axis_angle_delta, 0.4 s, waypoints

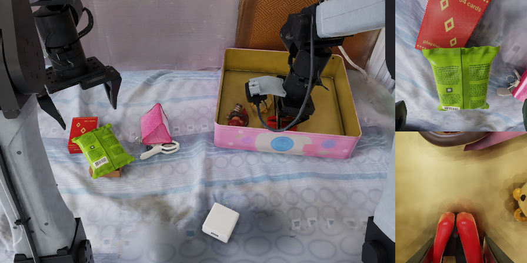R 355 -147 17, -1 17 -99, 100 -5 -2, 39. L 303 250 108, -17 -9 -98, 53 -85 -1, 98. Camera -156 51 548, 67 -2 -74, -2 -100 0

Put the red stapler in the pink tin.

right position: 0.3 0.0 0.2; rotation: -0.01 -0.99 -0.12 0.4; gripper: 3.4
left position: -0.2 0.0 -0.3; gripper: 9.8
